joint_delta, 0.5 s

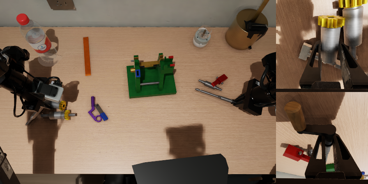R joints -3 101 -53 30 18 116, 283 -300 24, 12 29 -95, -87 48 4, 12. L joints 5 123 -92 58 -15 111, 351 316 30, -9 -26 -96, -96 29 2, 25. Camera 100 56 683, 37 -4 -93, -12 -99 0

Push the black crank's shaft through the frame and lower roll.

R521540283651512419488 L441333595431494410475
